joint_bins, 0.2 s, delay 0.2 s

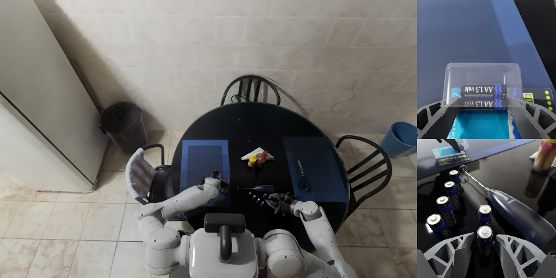R joints -120 -35 97 -96 29 1 45, 344 -290 25, 50 64 -59, 79 -61 0, 28. L joints 52 -63 -20 -98 -91 29 66, 457 14 16, 56 -10 -82, -18 -98 0, 50. Camera -139 45 1331, 56 1 -83, 2 -100 0

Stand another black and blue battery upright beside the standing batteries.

119 130 142 115 137 134 130 93 130 134 120 112 117 128 132 146
